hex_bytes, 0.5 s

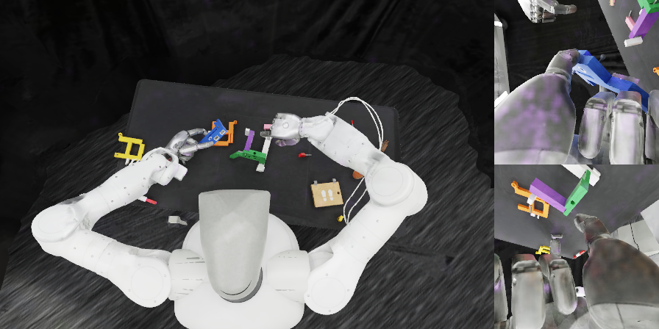R 86 1050 427, -24 95 19, 86 30 -41, 38, tips -48 -72 200, -45 -120 200, -24 -78 98, -3 -82 92, 18 -87 80. L -149 1041 414, 93 34 16, -34 57 75, 50, tips -50 64 199, -50 126 200, -25 75 101, -5 78 96, 15 80 86. Camera 1288, -1 96 30, 100 1 0

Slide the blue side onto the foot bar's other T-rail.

7B87AA6AF8E87968939CE8008008008008008008008008008008008008008008007D56BB8BF93D7C9843F2E800800800800800800800800800800800800800800800
